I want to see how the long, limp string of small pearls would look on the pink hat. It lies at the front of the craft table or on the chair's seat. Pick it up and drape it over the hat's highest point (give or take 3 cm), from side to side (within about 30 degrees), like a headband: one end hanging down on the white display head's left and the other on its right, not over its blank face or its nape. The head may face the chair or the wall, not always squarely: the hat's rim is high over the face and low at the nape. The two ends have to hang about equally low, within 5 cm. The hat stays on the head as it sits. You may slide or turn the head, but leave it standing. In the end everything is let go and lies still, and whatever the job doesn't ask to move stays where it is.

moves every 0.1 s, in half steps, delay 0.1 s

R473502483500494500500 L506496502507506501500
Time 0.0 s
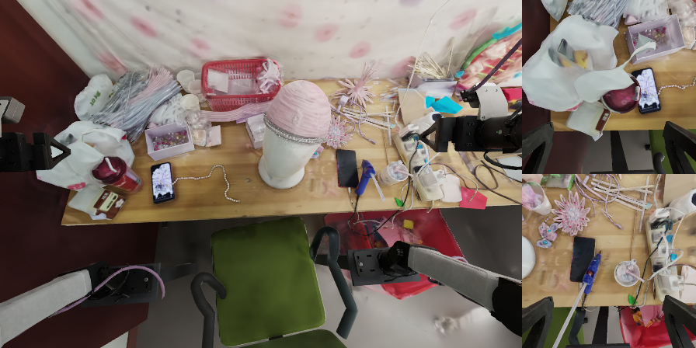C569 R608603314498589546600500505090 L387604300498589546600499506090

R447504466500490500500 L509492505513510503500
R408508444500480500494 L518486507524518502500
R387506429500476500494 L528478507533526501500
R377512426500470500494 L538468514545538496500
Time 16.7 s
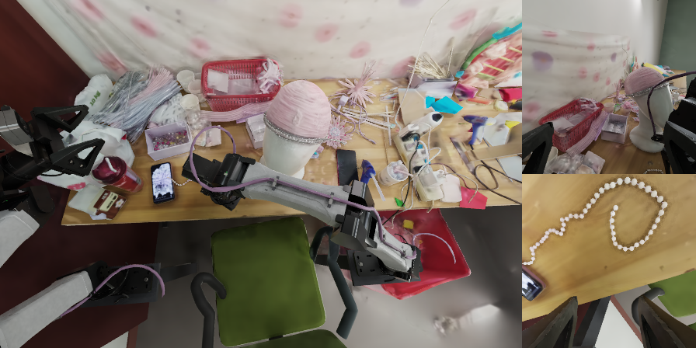C569 R474658291476597508585525453049 L420590309581487557557497418090

hold
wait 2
R505518504501500496495
R511540506499502492495
R527564515497504482494
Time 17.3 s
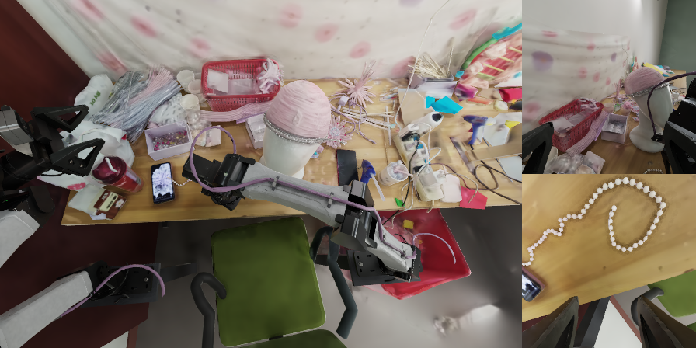C569 R474659291477597508585524453046 L420590309581487557557497418090

R536578522496506476494
R533568520497506479494
R533554520498506480494
R528536516499506486494
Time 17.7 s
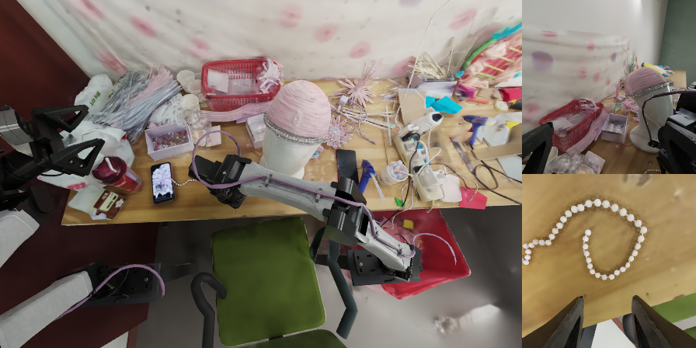C569 R479669293487599506586514450038 L420590309581487557557497418090

R527532515499504486494
R522528511499504489494
R521532509499502489495
R518530507501502490500
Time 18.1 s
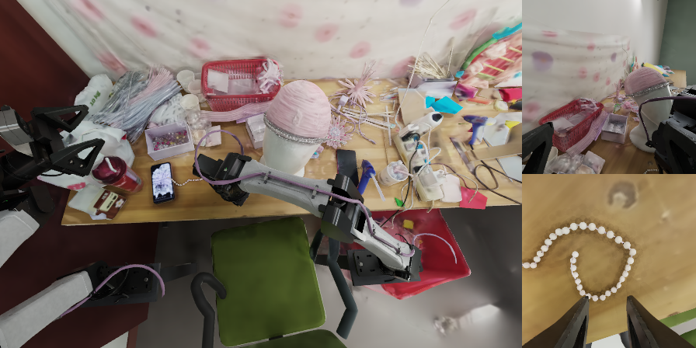C569 R482672296492600505585510448029 L420590309581487557557497418090

R516530506499502492500
R517532504498502490500
R513530503499502492500
R510530503501502493500
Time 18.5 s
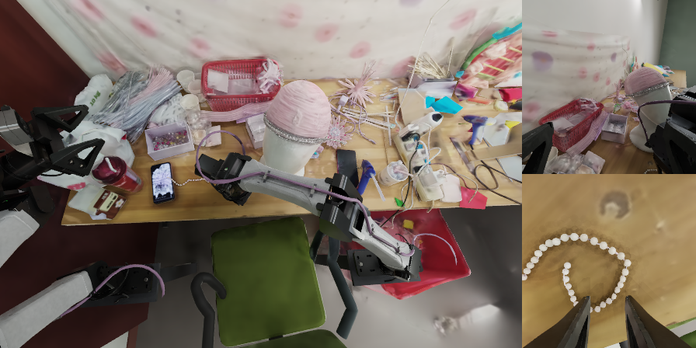C569 R484675296494600505585508447028 L420590309581487557557497418090

R509528502
R509528502
R506524502500500497495
R502516504501500498495
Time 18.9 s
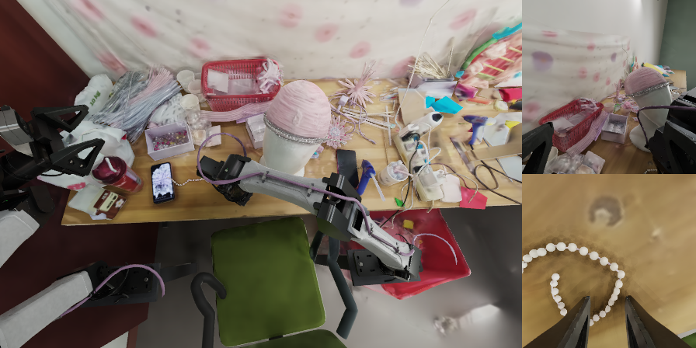C569 R485678296497600505585505447027 L420590309581487557557497418090

R499512504501500498494
R500512503501500498494
R500512503501500498494
R502512504501500498494
